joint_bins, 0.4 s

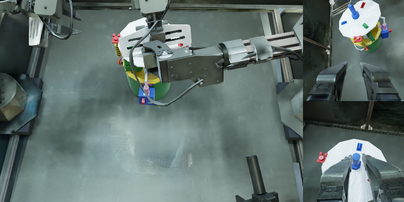R joints 12 21 -20 -60 91 90, 85 24 293, 85 16 -51, 21 -98 4, 16. L joints 20 -45 41 2 47 34, 104 204 279, 26 -68 -69, -90 9 -42, 26. Camera -374 3 836, 44 2 -90, 3 -100 -1

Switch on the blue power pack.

153 167 85 108 172 140 138 142 139 110 106 154 112 108
